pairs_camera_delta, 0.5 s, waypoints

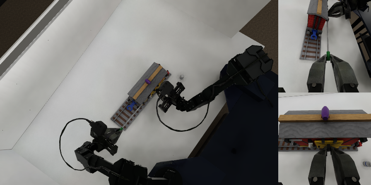R 94 -4 1207, -57 -31 76, 63 -76 16, 7. L -93 175 1133, 66 -33 68, 73 51 -46, 9. Camera 1280, 0 -21 -98

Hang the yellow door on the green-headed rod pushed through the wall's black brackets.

R: position x=+0 y=+0 z=+0 grip=-7 | L: position x=+10 y=-11 z=+3 rotation rx=-0.1 ry=+0.2 rz=-0.1 grip=-9
